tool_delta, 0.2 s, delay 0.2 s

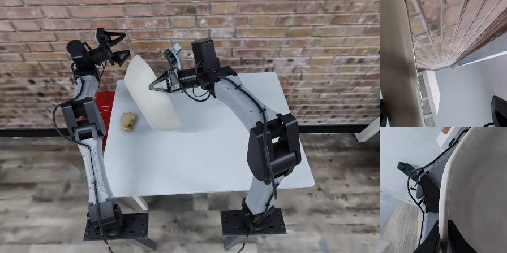R -123 518 483, -98 21 -6, 13 78 61, 7. L -271 579 769, 88 -8 47, 3 -97 -24, 98. Camera 829, -2 84 54, 100 2 0

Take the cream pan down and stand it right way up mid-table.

R504491498502500495493 L522497429504514498500
